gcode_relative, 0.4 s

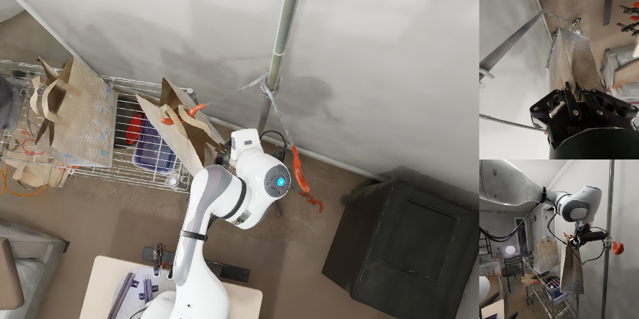R 589 -90 377, 26 46 -85, -91 41 -6, 16. Camera 417 -183 1469, 14 3 -99, 21 -98 0

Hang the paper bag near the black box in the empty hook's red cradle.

G91 G1 X0.4 Y0.0 Z0.0 A-0.1 B-0.1 C0.0 S0.4
